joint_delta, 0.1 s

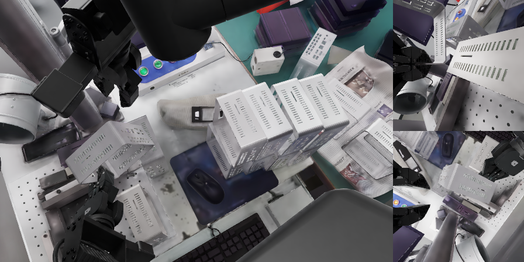R joints 54 -164 -67 -97 -46 38 57, 481 51 315, 14 13 -98, 85 50 18, 33. L joints -8 68 -44 -144 -91 6 -57, 403 156 165, 79 -18 -59, -9 91 -41, 3. Camera 157 50 811, 33 -19 -93, -49 -87 0

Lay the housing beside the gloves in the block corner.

R514506483497520512511501 L510488514493564541451497
